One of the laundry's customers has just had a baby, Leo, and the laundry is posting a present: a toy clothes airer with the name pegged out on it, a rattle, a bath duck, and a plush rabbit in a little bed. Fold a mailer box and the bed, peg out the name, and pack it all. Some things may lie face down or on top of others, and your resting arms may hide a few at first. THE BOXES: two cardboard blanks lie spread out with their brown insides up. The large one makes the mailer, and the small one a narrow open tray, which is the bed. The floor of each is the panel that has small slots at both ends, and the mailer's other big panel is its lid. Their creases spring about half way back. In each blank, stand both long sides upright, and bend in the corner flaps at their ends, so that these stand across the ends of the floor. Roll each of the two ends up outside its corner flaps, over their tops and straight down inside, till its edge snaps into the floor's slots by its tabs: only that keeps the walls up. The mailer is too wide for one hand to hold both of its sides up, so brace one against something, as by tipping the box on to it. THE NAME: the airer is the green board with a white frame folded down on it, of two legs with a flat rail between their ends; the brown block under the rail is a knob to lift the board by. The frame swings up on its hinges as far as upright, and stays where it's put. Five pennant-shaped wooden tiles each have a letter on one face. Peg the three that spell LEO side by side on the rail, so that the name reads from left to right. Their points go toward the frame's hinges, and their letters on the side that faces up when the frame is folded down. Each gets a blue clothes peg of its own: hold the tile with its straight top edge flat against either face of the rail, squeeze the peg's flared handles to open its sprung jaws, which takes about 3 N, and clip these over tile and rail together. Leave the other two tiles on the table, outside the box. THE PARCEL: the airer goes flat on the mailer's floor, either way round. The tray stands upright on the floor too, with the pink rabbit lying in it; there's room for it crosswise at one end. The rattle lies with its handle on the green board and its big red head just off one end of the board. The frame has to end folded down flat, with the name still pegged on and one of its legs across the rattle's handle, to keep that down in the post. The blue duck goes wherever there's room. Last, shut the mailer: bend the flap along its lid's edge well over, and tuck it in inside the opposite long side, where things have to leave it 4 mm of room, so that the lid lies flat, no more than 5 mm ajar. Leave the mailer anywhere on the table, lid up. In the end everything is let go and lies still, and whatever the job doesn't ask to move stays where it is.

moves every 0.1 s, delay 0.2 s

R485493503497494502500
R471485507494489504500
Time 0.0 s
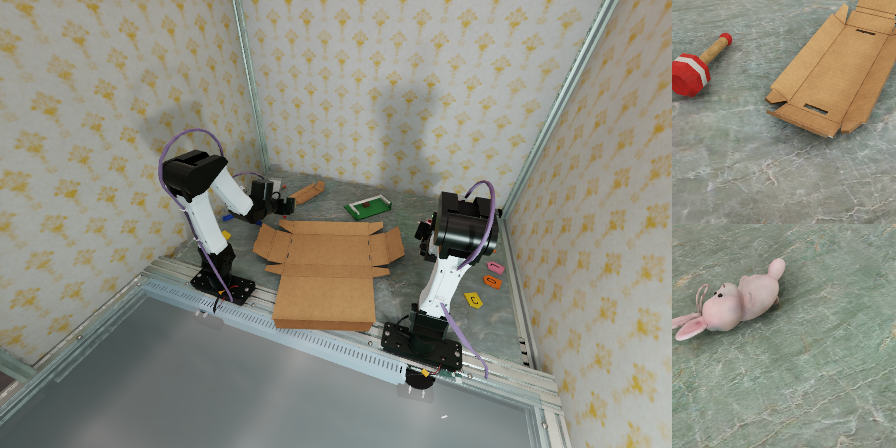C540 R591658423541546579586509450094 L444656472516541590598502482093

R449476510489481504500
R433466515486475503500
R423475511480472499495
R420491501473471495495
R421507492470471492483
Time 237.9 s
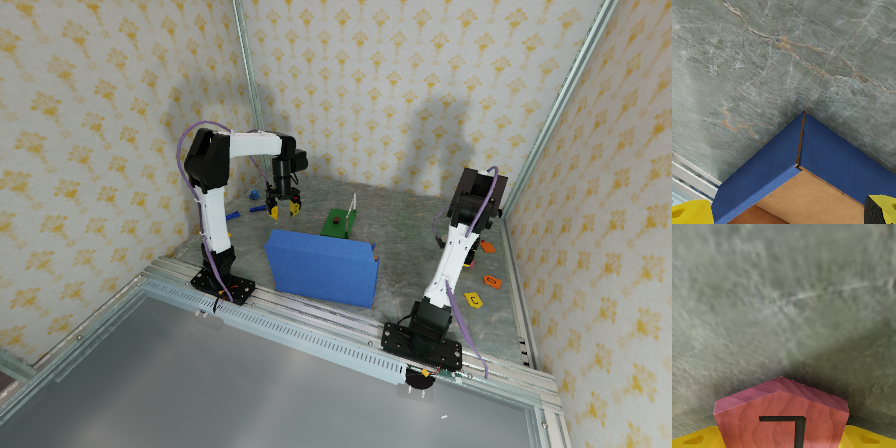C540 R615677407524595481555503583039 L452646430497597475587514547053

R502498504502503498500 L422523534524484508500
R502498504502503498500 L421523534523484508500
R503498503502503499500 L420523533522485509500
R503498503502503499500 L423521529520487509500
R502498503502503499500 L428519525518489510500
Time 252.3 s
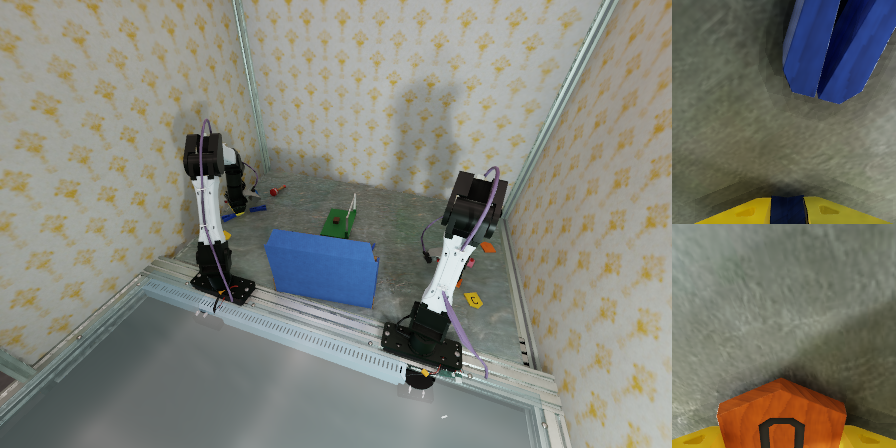C540 R596677387514598482556507582039 L395678476489599492559500419010

R503499507506502496500
R504499507506501496500
R503499506506501496500
R503498507506501496500
R504498507506501496500
R504498507506501496500
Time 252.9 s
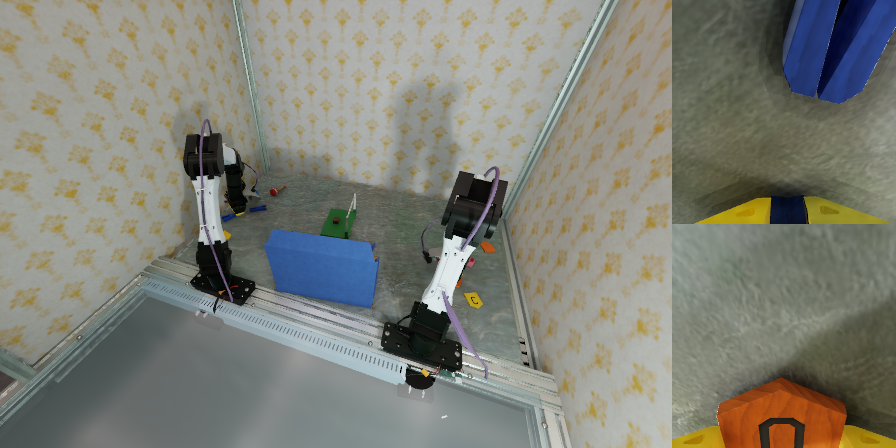C540 R596677387514598483557507582039 L395678476489599492559500419010

R504498506506501496500
R503498506506501496500
R503498507505501496500
R504498506505501496500
R504498506505501497500
R503498506505501497518
R503498507505501497518
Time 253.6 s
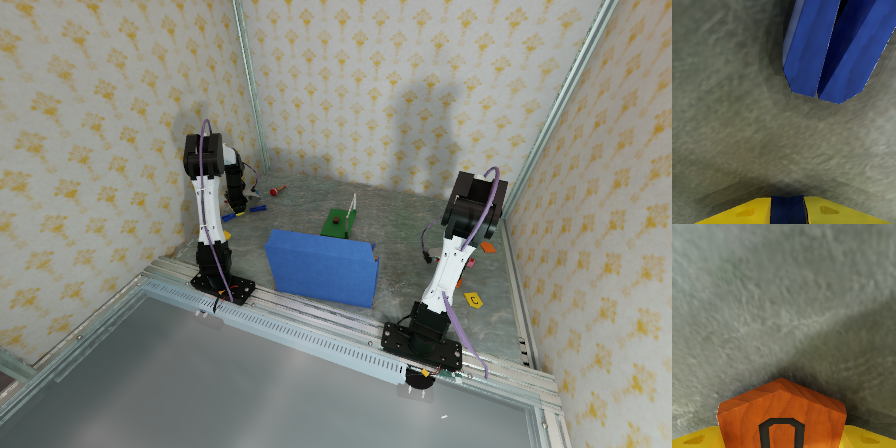C540 R596677387514598483557506582039 L395678476489599492559500419010

R504499508506501496511
R500500500500500500500
R500500500
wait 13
R500485501
R500470501
R500463501501505499500
R500457501503511499500
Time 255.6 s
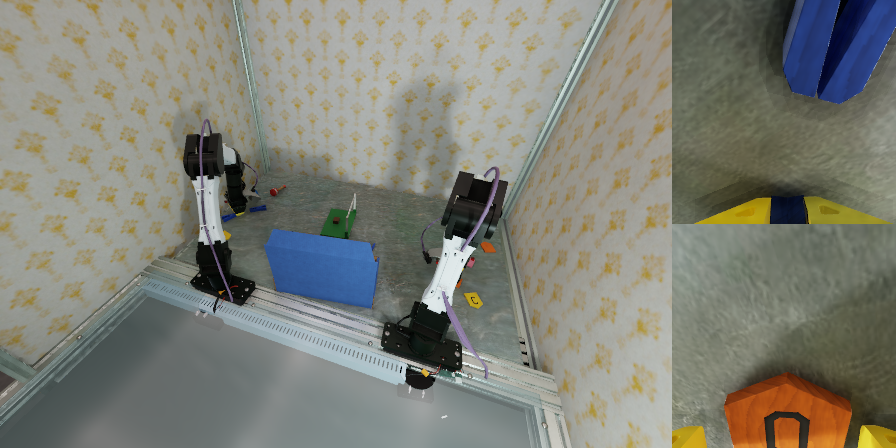C540 R596676387514597482557507582056 L395678476489599492559500419010

R499461499505521497500
R497465497507528497500
R498467497508535495500
R499468499509540494500
R501469501510545493505
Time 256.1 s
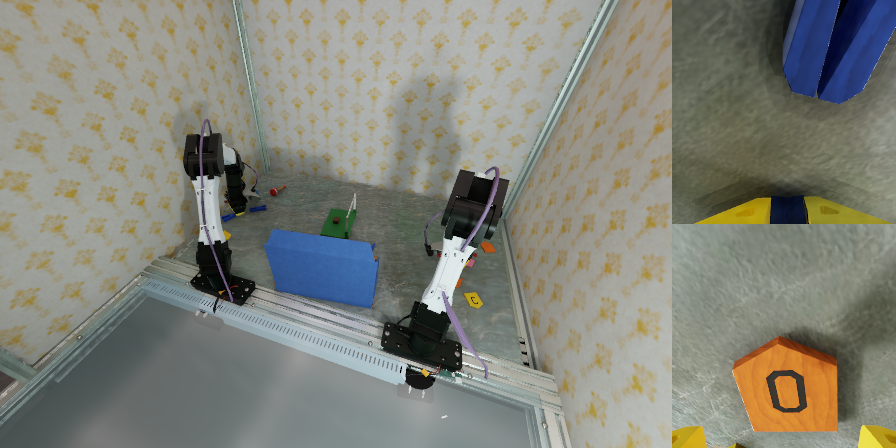C540 R595671387510597480569507572056 L395678476489599492559500419010

R500470501510548493505
R501471501510550493500
R501471502510550492500
R501471503510551492500
R501472503510552492500
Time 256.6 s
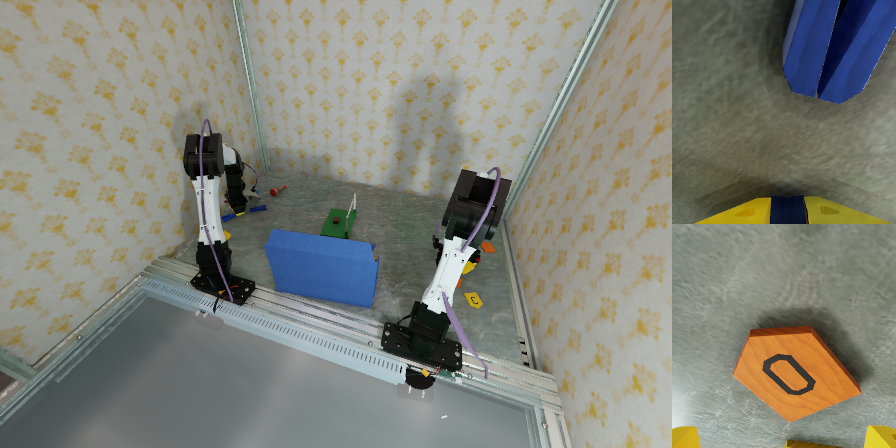C540 R595670386505598480596500528060 L395678476489599492559500419010

R501472503510552492500
R502472503510552492500
R502472504510551492500
R502472505510551492500
R502473505509550492505
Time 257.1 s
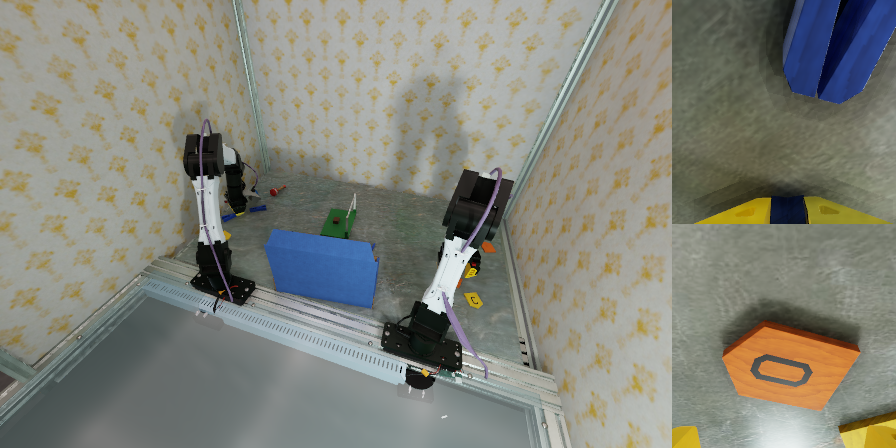C540 R594669387501598482595494470060 L395678476489599492559500419010

R503473505509549492505
R503474504509547493500
R504474504509546492500
R504474504508544492500
R503476505508543492500
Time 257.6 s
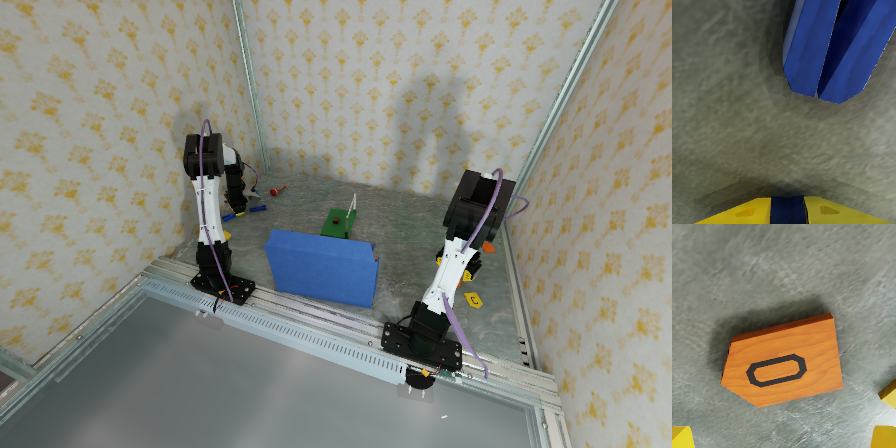C540 R594669387497599485568491427065 L395678476489599492559500419010

R504477504508542493500
R504478504508541493500
R505478504508539493500
R504479504508537493500
R505480504508535493500
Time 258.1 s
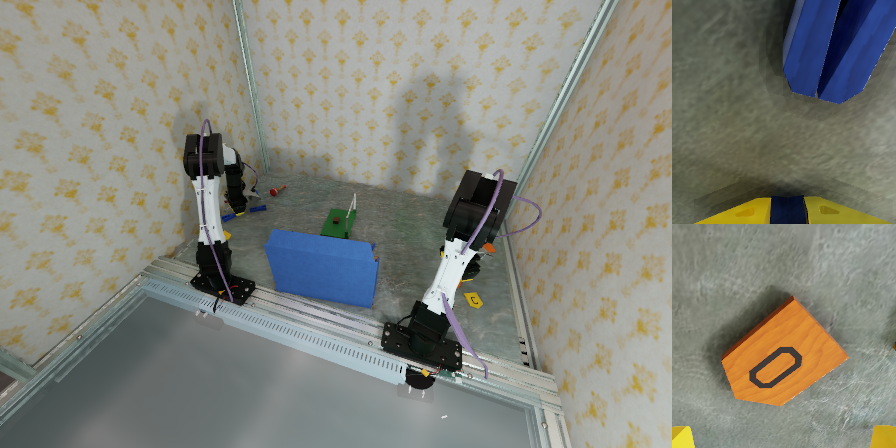C540 R594668388495599488521490403065 L395678476489599492559500419010

R505481504508534492500
R505483503508533493500
R504483503507531493500
R505483503507529493500
R505483504507528493500
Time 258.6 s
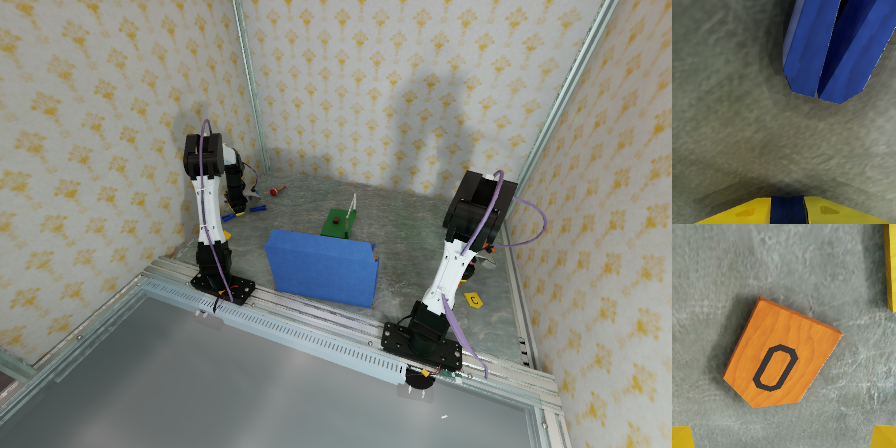C540 R594668388494599491483490402065 L395678476489599492559500419010

R505483503507526493500
R505483503507524494500
R505483503507522494500
R505483503507520494500
R505482503506515494500
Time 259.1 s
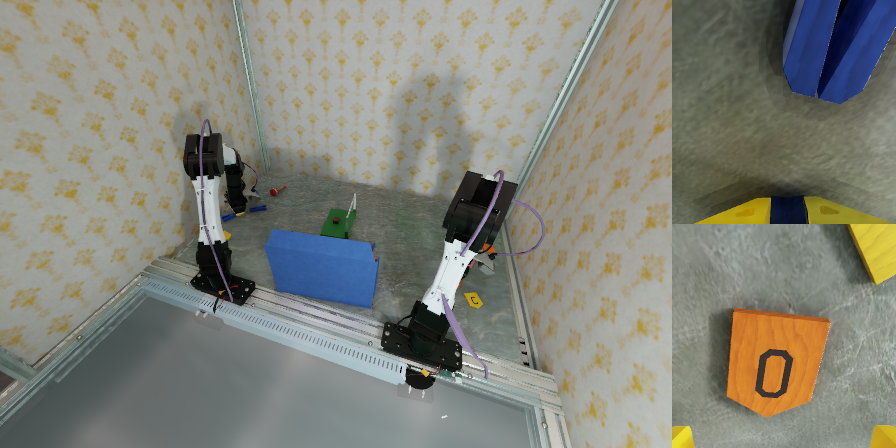C540 R594669388494600493458491410065 L395678476489599492559500419010

R505481502506510494500
R505481502506506494500
R505481502506504494500
R505481502506504494500
R505481502506503494500
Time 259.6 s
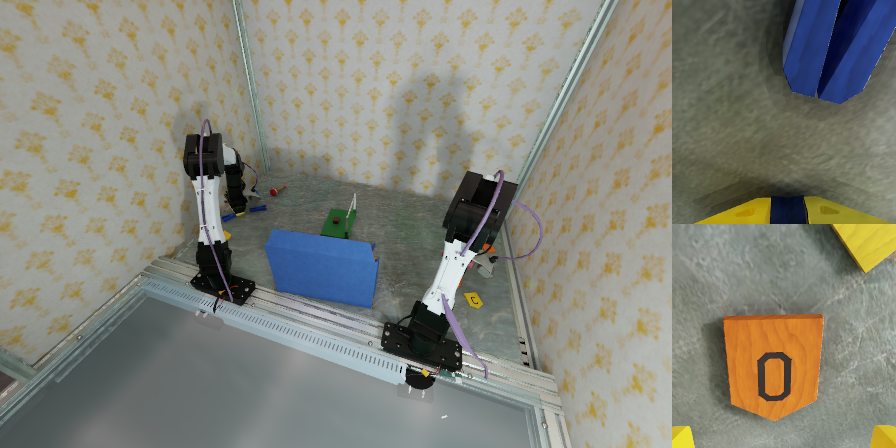C540 R594669389494600494445491417065 L395678476489599492559500419010

R504483502505502495500
R504488500503502496500
R502494499
R501498498
R501499498
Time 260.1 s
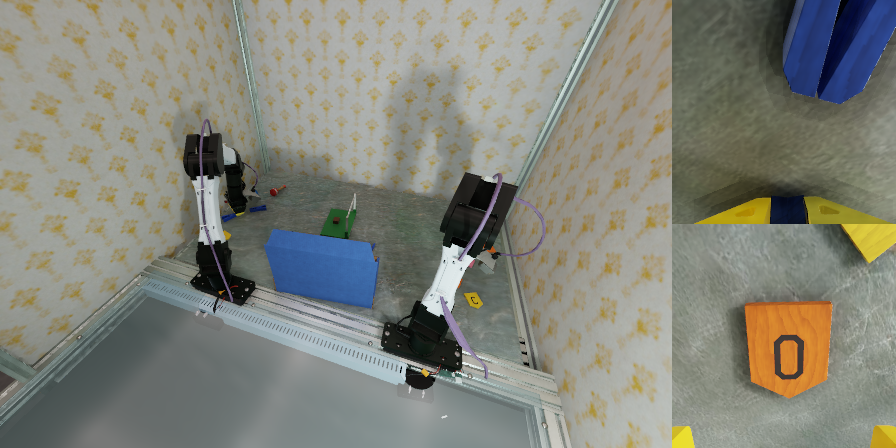C540 R594665390497600499443498418065 L395678476489599492559500419010

R501499498
R501499498
R501499498
hold
hold
hold
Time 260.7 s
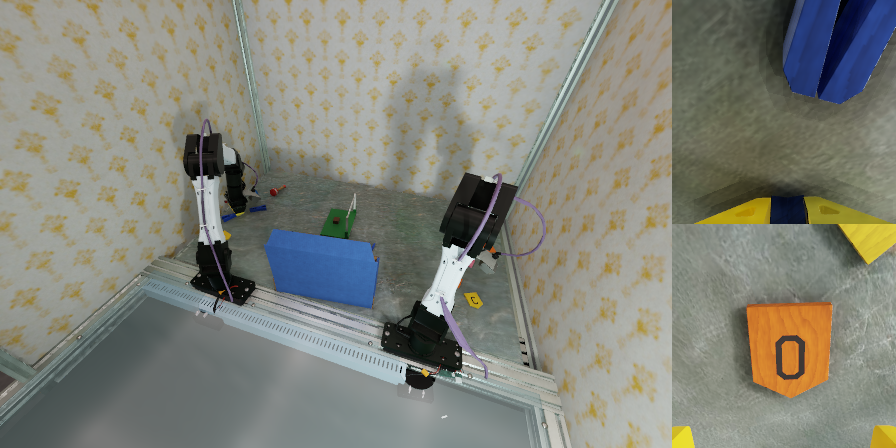C540 R595664390498600499442499419065 L395678476489599492559500419010

hold
hold
R499510498500499501500
R498519498500498501500
R499519499
R502519504502498499500
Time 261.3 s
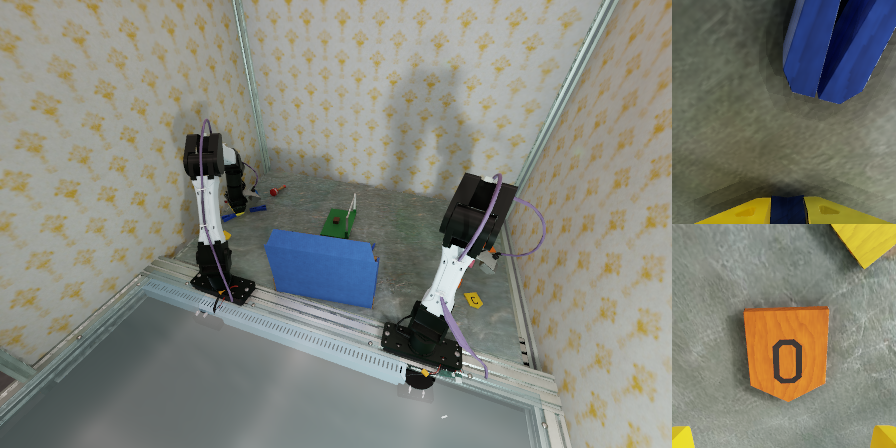C540 R595665389499600499442498419065 L395678476489599492559500419010

R504519507503497499500
R504521506502497499500
R503521506502497499500
R504517506501497500500
R503514505
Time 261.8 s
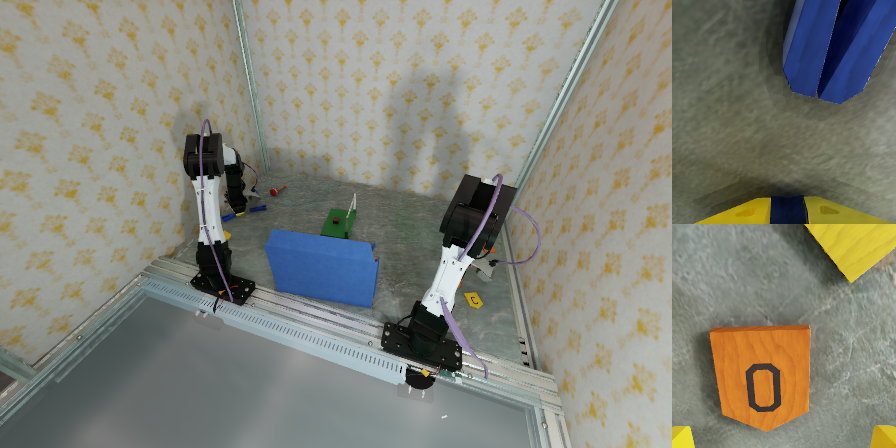C540 R593670387498600498442498419065 L395678476489599492559500419010

R504512506
R503514505
R502516504
R502516504
R502517503
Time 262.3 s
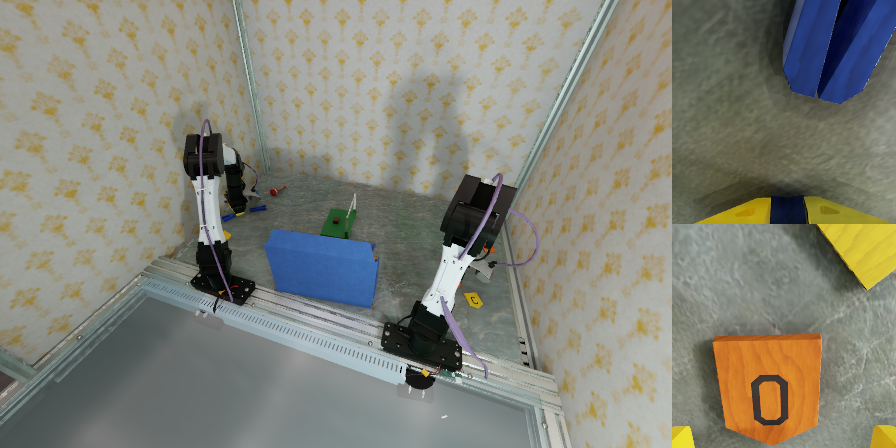C540 R594672387499600499442499418065 L395678476489599492559500419010

R502518504
R502517503
R502514503
R502511504
R502510504
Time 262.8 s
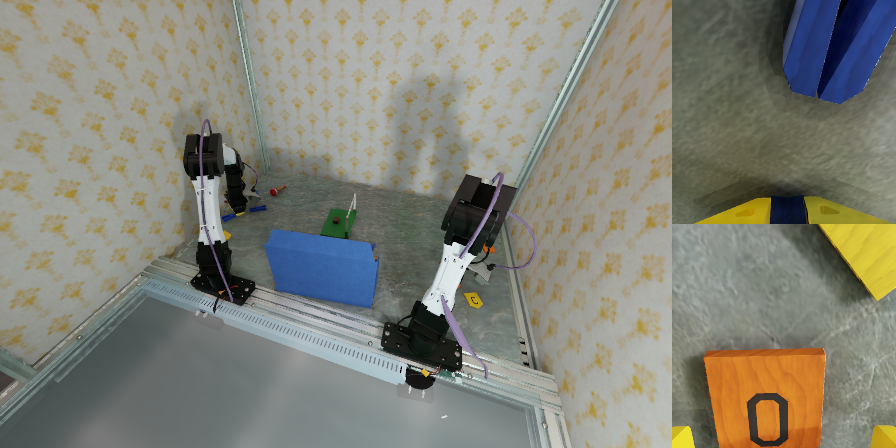C540 R594675387499600499442498418065 L395678476489599492559500419010

R502510503
R502510503
R501508502
R501505502
R500502502
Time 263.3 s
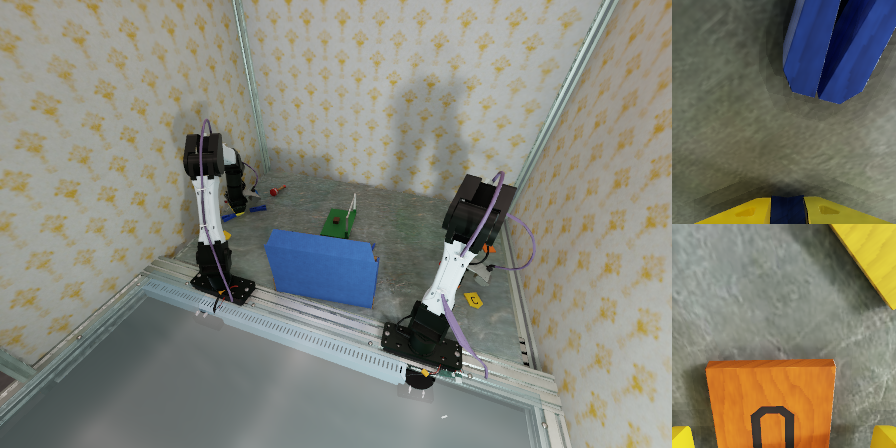C540 R594677388499600499443498418065 L395678476489599492559500419010

R500502502
R500502502
R500502502
R500502501
R499502501
R499502500
R499502500
R499502500
R499502500
R499502500500500500495
R499502500500500500495
R499502500500500500492
R498501499500500501492
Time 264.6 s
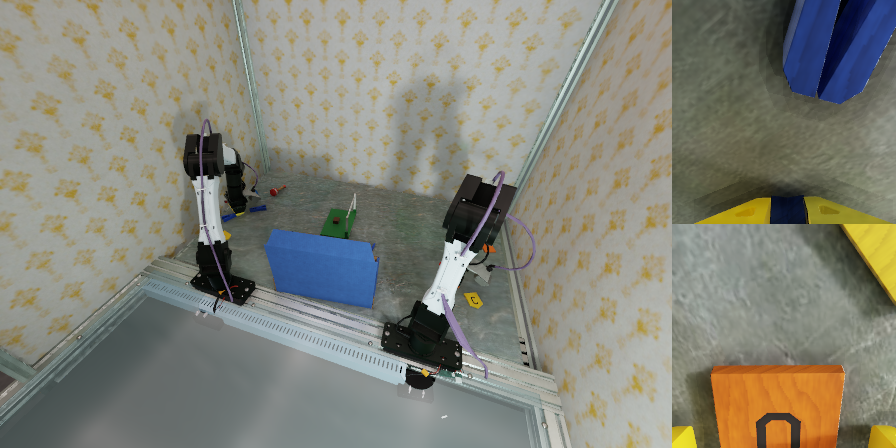C540 R595677388499600499444499417062 L395678476489599492559500419010

R498501498499500501492
R497501497499500501492
R497501497499500501492
R497501497499500501492
R497501497499500501492
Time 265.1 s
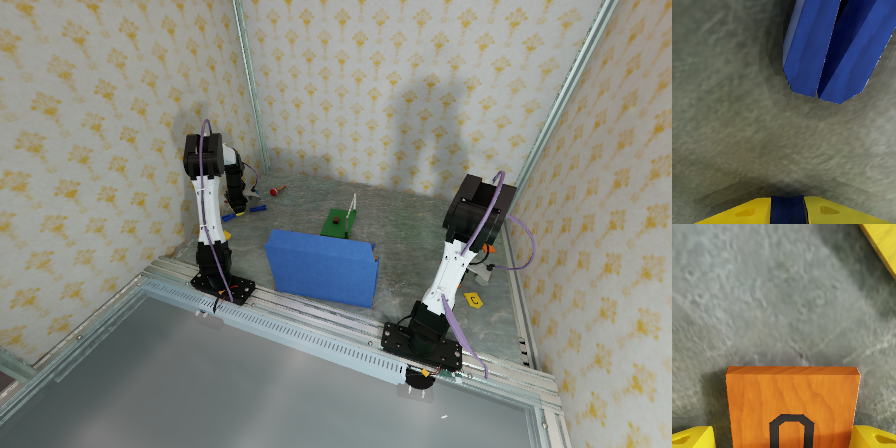C540 R595677389500600500444500417048 L395678476489599492559500419010

R497501497499500501492
R497501498499500501492
R497501497499500501492
R497501498499501501495
R497501498499500501506
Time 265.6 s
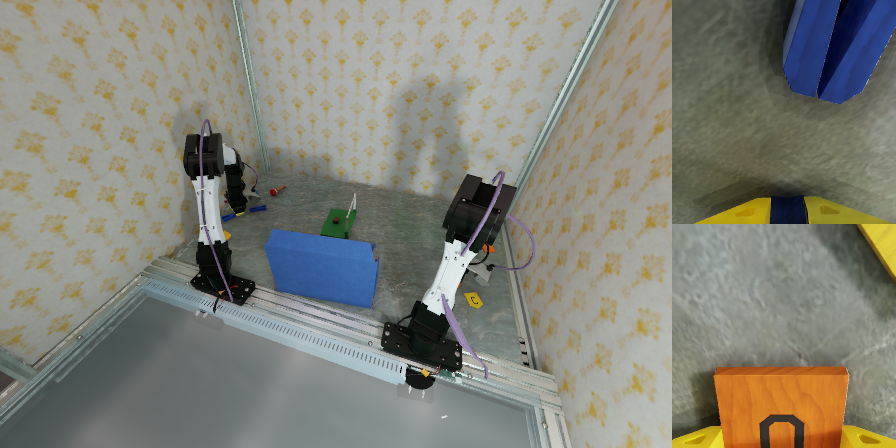C540 R595677389500600500444500417039 L395678476489599492559500419010

R497501498
R497501498
R498501497
R498501497
R498501497
R497501498
R497501498
R497501498
R498501497
R498501497
R498501497
R497501498
R497501498
R496488501500497501500 L502485498501500499500
R494474504502494501500 L504470498502499499500
R488467516506482501500 L518451493510494494500
R482459528511471502500 L532432488518490490500
R478454542518462501500 L549419489526486486500
